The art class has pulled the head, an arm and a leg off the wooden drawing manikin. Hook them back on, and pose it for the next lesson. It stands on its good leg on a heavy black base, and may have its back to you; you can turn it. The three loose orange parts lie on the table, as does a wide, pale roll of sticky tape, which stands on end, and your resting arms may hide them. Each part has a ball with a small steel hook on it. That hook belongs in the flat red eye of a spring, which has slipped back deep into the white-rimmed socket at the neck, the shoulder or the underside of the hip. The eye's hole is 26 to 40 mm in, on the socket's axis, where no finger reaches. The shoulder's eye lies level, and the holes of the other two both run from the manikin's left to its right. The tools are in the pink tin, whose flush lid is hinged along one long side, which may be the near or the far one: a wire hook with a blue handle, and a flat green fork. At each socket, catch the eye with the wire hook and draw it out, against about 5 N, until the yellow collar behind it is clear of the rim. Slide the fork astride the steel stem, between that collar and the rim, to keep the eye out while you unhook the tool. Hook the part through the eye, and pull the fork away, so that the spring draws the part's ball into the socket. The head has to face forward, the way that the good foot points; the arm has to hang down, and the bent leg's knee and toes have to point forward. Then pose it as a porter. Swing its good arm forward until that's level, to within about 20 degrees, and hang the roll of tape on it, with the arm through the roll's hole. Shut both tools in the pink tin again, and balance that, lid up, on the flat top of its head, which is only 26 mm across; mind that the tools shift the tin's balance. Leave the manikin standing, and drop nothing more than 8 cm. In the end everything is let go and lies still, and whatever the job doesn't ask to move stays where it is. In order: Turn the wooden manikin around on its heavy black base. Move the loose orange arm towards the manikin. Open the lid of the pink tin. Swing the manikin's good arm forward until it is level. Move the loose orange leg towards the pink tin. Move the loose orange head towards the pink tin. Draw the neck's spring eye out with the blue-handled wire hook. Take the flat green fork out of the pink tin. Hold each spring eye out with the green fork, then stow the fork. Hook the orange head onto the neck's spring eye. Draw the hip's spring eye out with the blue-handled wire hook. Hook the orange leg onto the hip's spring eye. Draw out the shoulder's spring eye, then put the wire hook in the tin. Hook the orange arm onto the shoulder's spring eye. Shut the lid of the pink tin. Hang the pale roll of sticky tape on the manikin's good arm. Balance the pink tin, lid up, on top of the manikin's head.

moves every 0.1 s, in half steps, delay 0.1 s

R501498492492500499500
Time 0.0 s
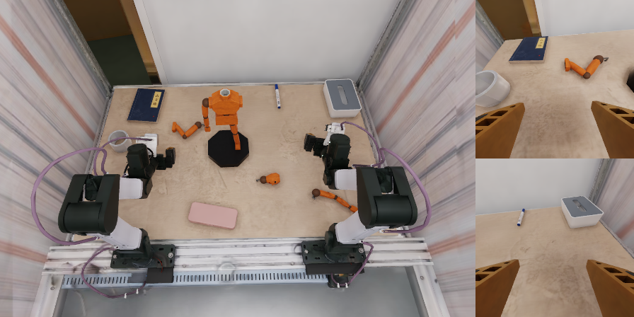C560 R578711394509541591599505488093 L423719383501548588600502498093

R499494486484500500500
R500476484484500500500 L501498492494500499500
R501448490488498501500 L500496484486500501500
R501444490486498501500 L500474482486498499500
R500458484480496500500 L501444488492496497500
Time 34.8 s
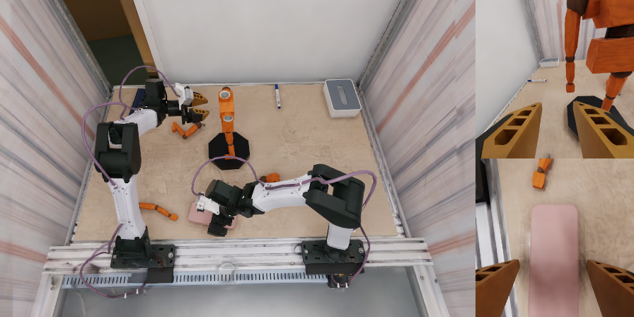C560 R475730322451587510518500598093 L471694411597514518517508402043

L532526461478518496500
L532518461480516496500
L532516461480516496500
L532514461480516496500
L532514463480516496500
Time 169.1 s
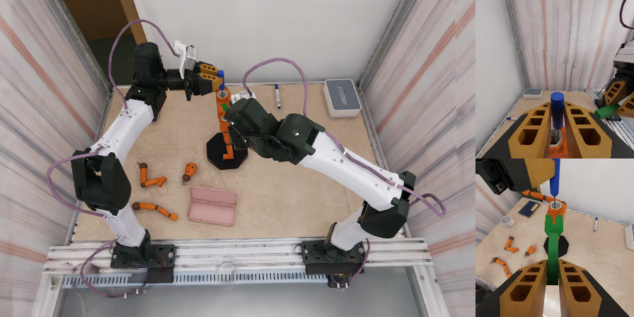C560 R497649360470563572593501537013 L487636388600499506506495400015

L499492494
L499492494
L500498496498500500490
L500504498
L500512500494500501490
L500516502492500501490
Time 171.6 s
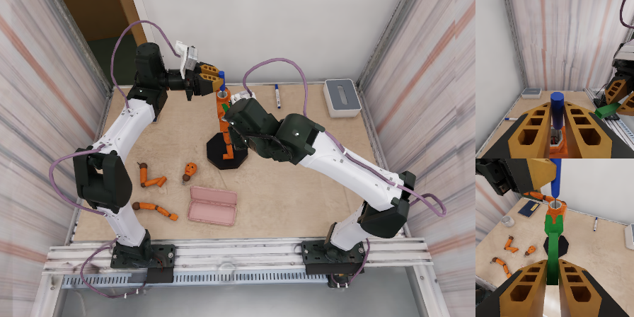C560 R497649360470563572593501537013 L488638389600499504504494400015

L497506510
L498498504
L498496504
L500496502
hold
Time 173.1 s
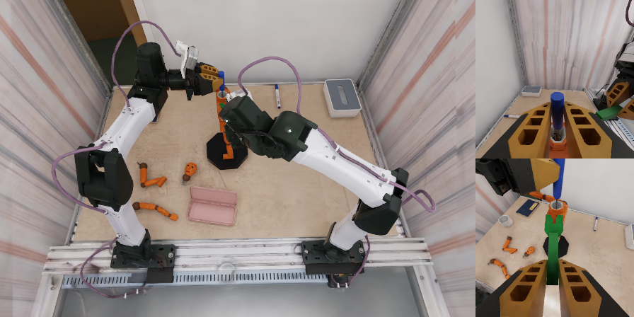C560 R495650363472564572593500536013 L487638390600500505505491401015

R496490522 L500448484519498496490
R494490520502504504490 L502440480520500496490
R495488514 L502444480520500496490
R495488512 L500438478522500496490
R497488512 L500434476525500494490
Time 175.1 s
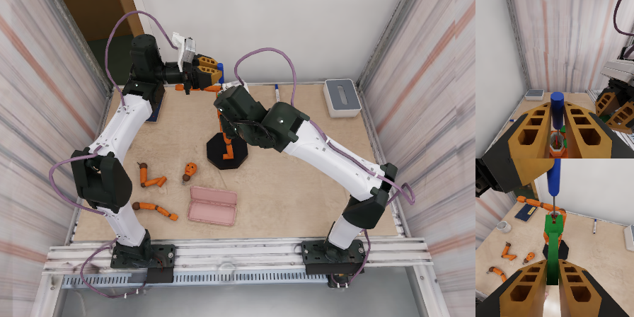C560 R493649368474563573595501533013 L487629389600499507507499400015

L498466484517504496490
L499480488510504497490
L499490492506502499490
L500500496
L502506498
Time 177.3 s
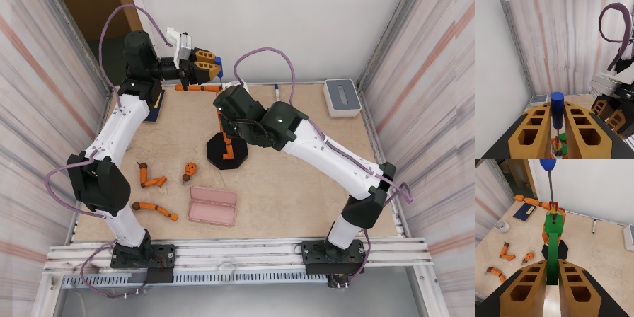C560 R493650369475563573595500532013 L487624387600496506507507401015

R498516498 L500506502
R496516504 L500506502
R493516507 L502506502
R491514513498502498490 L502506500
R490512515 L502506500
R488506515 L500506502
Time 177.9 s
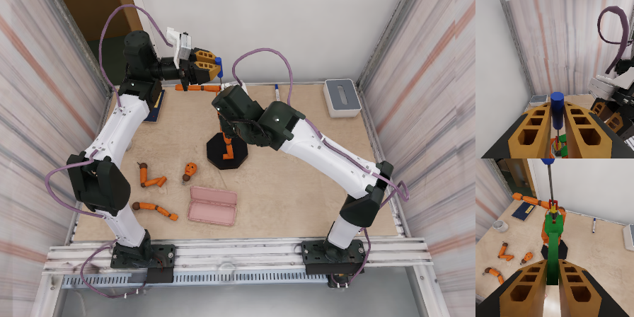C560 R493651370476564573595499532013 L487624387600496506507507401015

R488506517498502500490 L500506502
R488506519 L500506502
R490506517498502500490 L500506500
R490506515 L500506500
R490506515498502500490 L500506502
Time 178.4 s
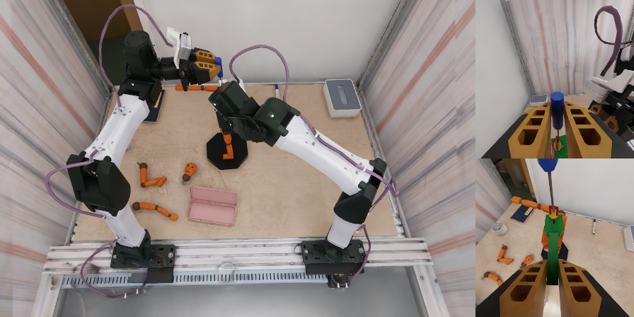C560 R491651373477564574595499530013 L487624387600496506507507401015

R493504511 L500506500
R495504506 L500506500
L502504500
L502504500
L500504500
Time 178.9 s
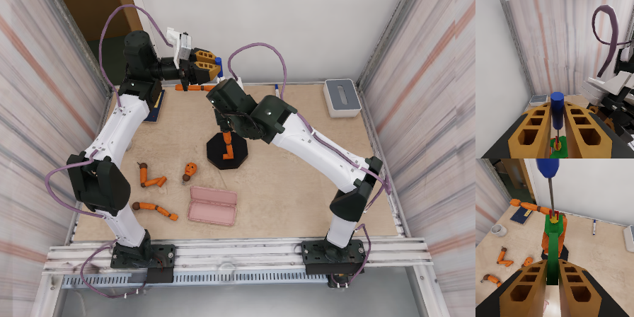C560 R490651375478564574596500529013 L487624387600496506507507401015

L500504502
hold
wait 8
L502510502496502500490
L502516502494502501490
L502520502492502501490
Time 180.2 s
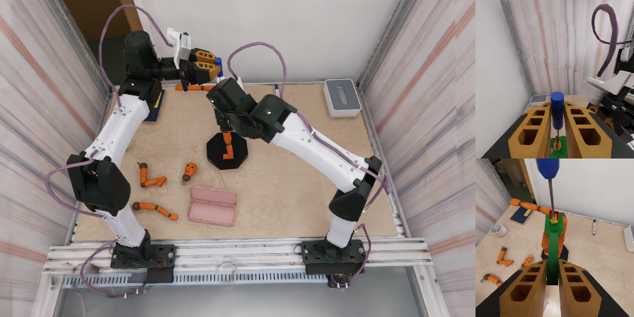C560 R490651375478564574596499529013 L487624387600496506507507400015

L502524504492502501490
L500522502492502501490
L500518502494500501490
L502512502
L501512506
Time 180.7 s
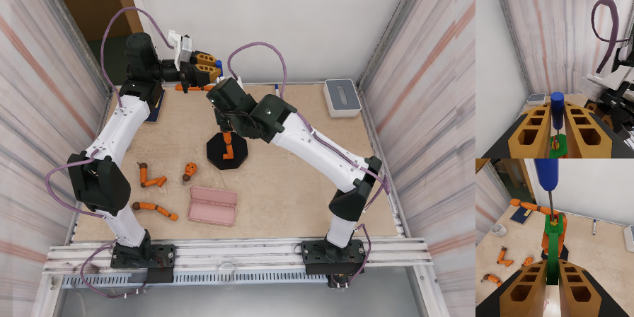C560 R490651375478564574596500529013 L487626386600497504504505400015

L502512504
L500512502496496500490
L500510498496496500490
L501504492
L501496488
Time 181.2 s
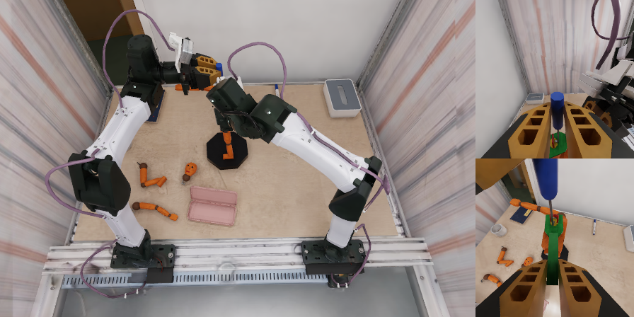C560 R490651375478564574596500529013 L487628386600497504504503400015

L502494482
L501494486
L503494490
L503494494
L504496496
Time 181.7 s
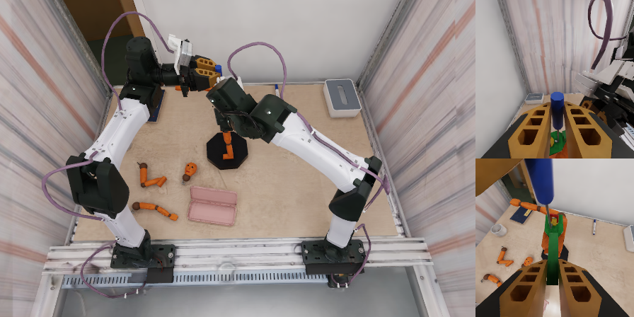C560 R490651375478564574596500529013 L487628384600497504504503400015

L504496496
L504496496
L502496498
L502496498
L500498504
L499500506
L499502506
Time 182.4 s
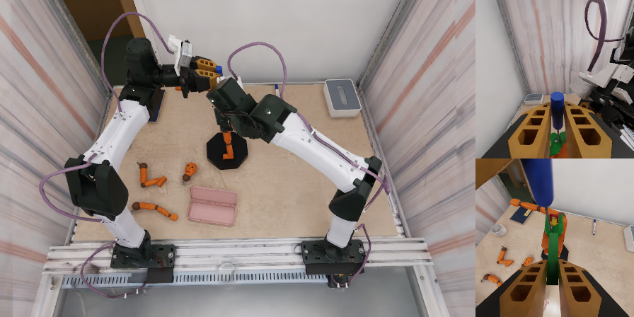C560 R490651375478564574596500529013 L487627383600497504504504400015

L500502504
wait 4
L490484499502498500490
L480468500506494499490
L470466503500486498490
L462466502494478499490
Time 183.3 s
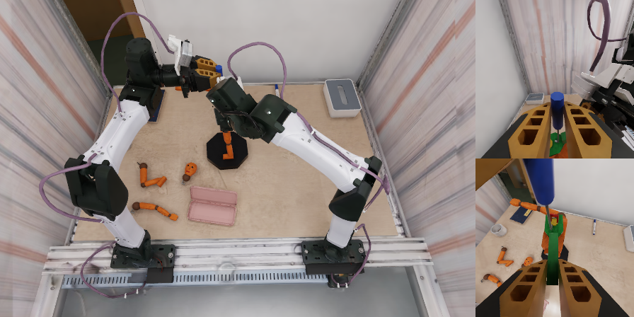C560 R490651375478564574596500529013 L487627383600497505506504400015

L451484509482470500490
L446510515470464501490
L448538521458462502490
L447554527452460501490
L447558529450460501490
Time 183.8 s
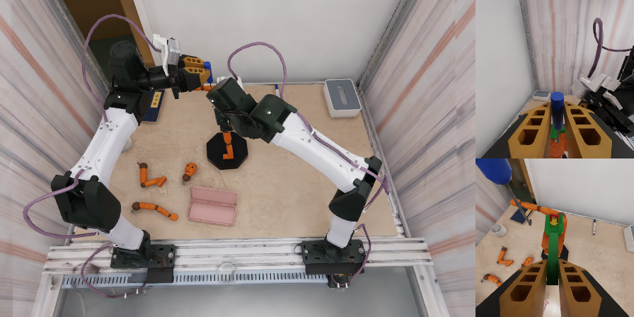C560 R490651375478564574596500529013 L479624382597497523523495403015

L445558525452460501490
L444554523454460501490
L444556519456460502490
L442558518456460502490
L442560516456460500490
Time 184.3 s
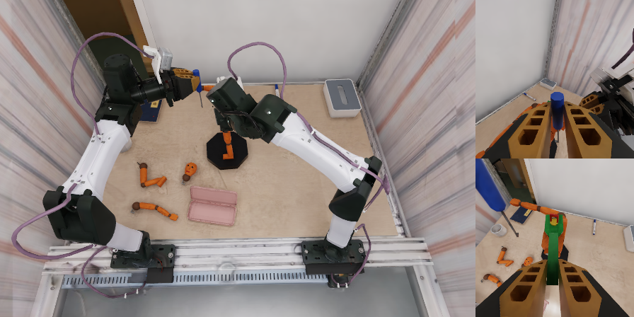C560 R490651375478564574596500529013 L471633384589507544544472415015

L442562516456460500490
L442562514456460500490
L442562514456460502490
L442562512456460502490
L441566512458460502490
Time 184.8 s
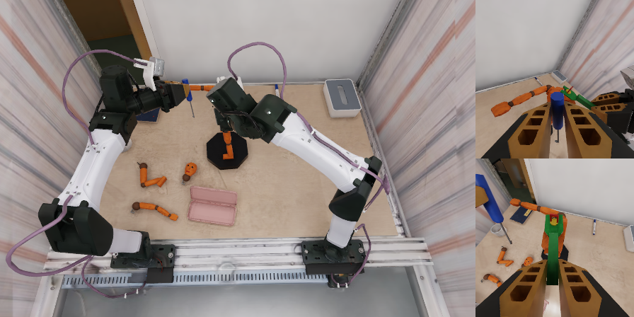C560 R490651375478564574596500529013 L461644386575522562564452440015

L441568510458460500490
L439568508458460500490
L441566506458460500490
L441564506458460500490
L441566504460462500490
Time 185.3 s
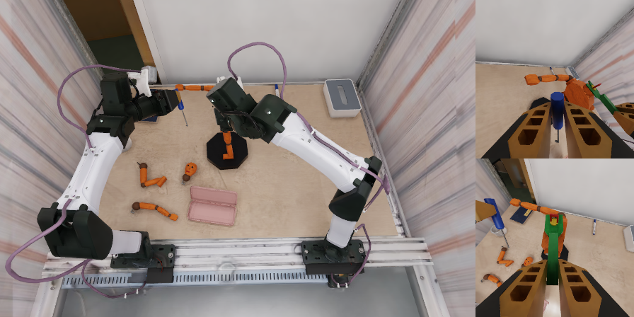C560 R490651375478564574596500529013 L453655388559539571575441470015

L439568504460462500490
L439572504458460500490
L441574504458460500490
L443578506456460500490
L443584508456460500490
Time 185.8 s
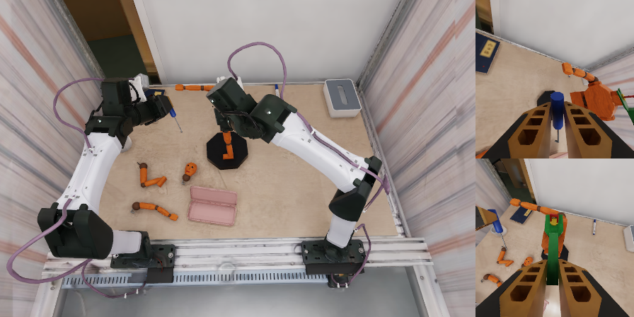C560 R490651375478564574596500529013 L445663387544553573579438497015

L441590510454460499490
L441586510454460499490
L441582510456460500490
L443576510458462500490
L443568510460462500490
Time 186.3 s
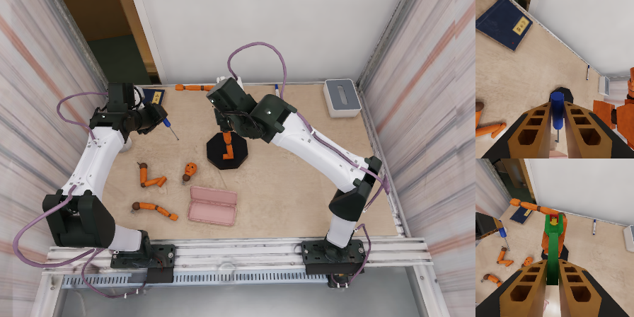C560 R490651375478564574596499529013 L437678388527571565576442531015

L442564512462462500490
L443566510460460500490
L443572508460460500490
L443574504458460500490
L443576502458460500490
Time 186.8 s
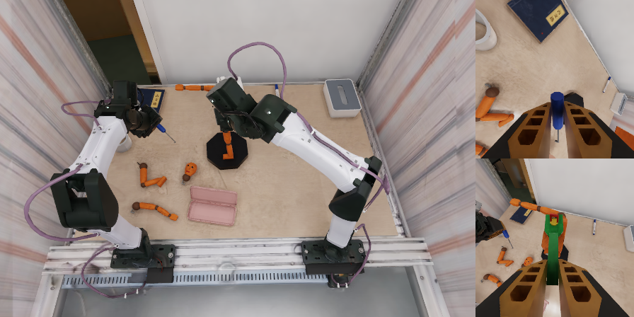C560 R490651375478564574596499529013 L428690390514584552565453559015

L443576502458460500490
L444580500458460500490
L444582496456460500490
L444584494454460499490
L446584493454462499490
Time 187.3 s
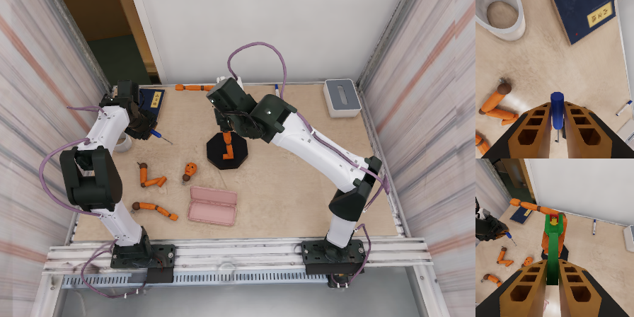C560 R490651375478564574596499529013 L420704392504594534549468581015

L459564488464472500490
L463558484466474501490
L468550483470478499490
L467550489470478499490
L469550485472482499490
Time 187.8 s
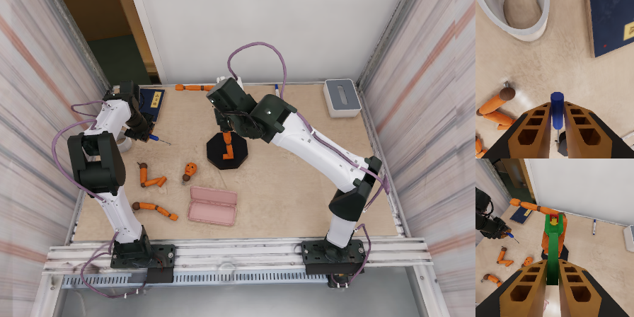C560 R490651375478564574596499529013 L415713394500598521535481592015

L474546483472484499490
L477540484476488500490
L477536486478488500490
L477536484478490500490
L477536484478490500490
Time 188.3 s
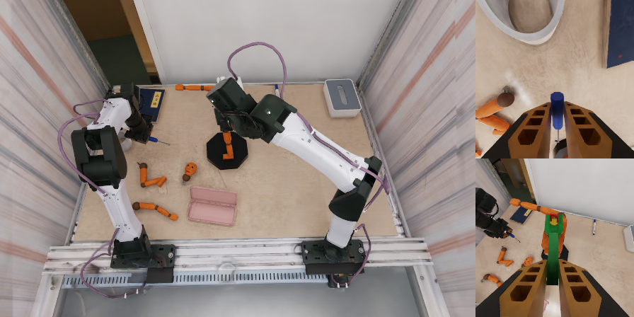C560 R490651375478564574596499529013 L412718395499599514529487595015

L479538484478490498490
L482534482478490498490
L484530480480492498490
L486524479480494498490
L486522477482496498490
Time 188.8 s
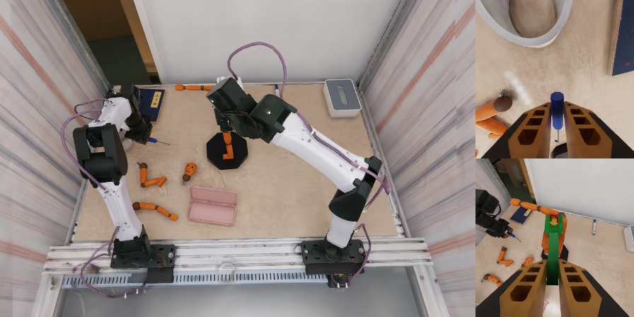C560 R490651375478564574596499529013 L411721396498599512525489596015

L486522479482496498490
L486522477482496498490
L490520479484498498490
L496512481488500499490
L501504488494500499490
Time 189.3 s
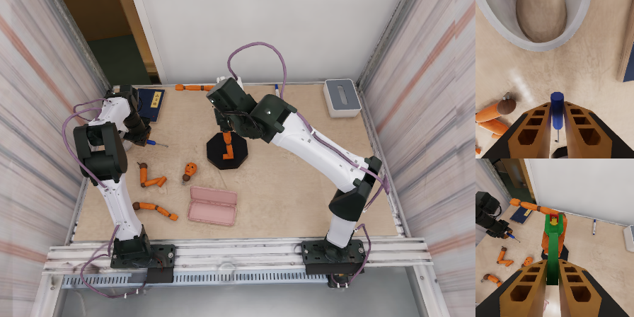C560 R490651375478564574596499529013 L409724394499600506523495597015

L500498496
hold
hold
hold
L495512508498500502490
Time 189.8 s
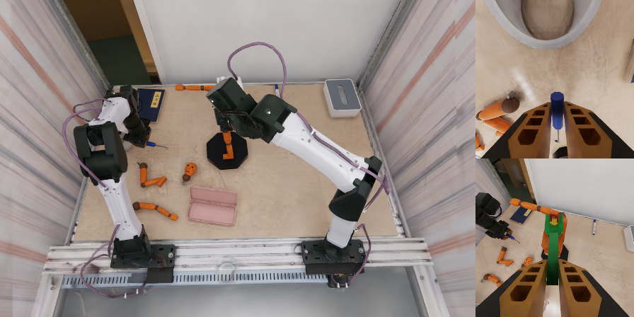C560 R490651375478564574596499529013 L409724393499600504523497597015

L493524511498498502490
L493526509
L493530505
L495526510
L495526512
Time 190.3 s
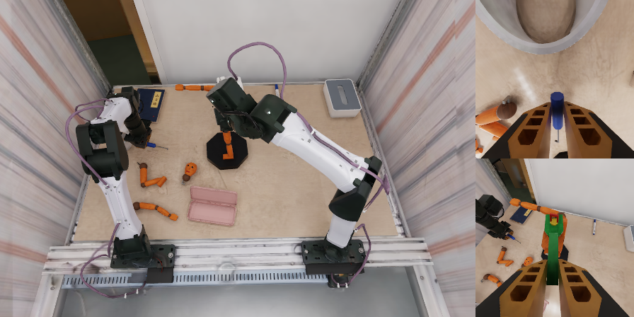C560 R490651375478564574596499529013 L408727393499600501523499597015

L497522512
L497522510
L497524506
L498528502502498500490
L498530496
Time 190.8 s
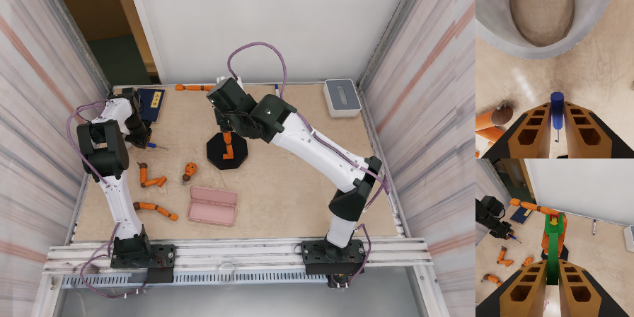C560 R490651375478564574596499529013 L408729394498600502523499597015

L498528496
L500526496
L500522498
L500522498
L500522496
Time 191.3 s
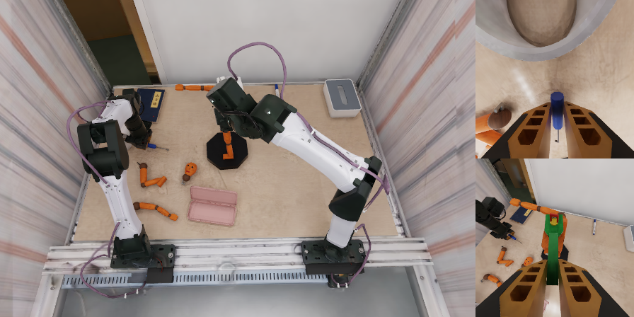C560 R490651375478564574596499529013 L408730394498600502523498597015

L500522496
L500518498
L500510500
L498502502
hold
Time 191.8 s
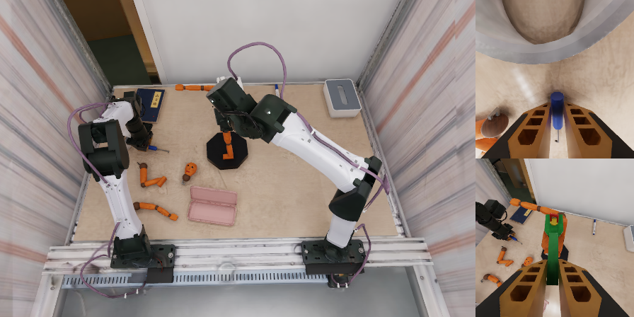C560 R490651375478564574596499529013 L408733394499600501522499598015

hold
hold
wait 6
L502496500498500500514
L500498500498500500511
L500496500500500500509
